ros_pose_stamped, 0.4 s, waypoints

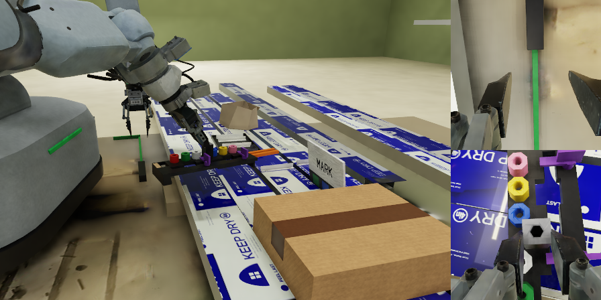R 338 49 179, 47 25 -85, 48 -88 0, 22. L 104 363 108, 4 -16 -99, -97 -24 0, 49. Camera 379 -722 448, 1 94 -34, 100 -1 0
right_pose: {position: {x: 0.3375, y: 0.0489, z: 0.1792}, orientation: {x: -0.931, y: -0.238, z: -0.269, w: 0.067}}
right_gripper: {position: 0.0220}
left_pose: {position: {x: 0.1044, y: 0.3626, z: 0.1083}, orientation: {x: 0.785, y: -0.613, z: 0.067, w: 0.051}}
left_gripper: {position: 0.0487}

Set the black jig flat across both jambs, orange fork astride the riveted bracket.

right_pose: {position: {x: 0.3625, y: 0.0636, z: 0.1798}, orientation: {x: -0.944, y: -0.167, z: -0.280, w: 0.039}}
right_gripper: {position: 0.0000}
left_pose: {position: {x: 0.1046, y: 0.3627, z: 0.1083}, orientation: {x: 0.785, y: -0.613, z: 0.068, w: 0.051}}
left_gripper: {position: 0.0496}
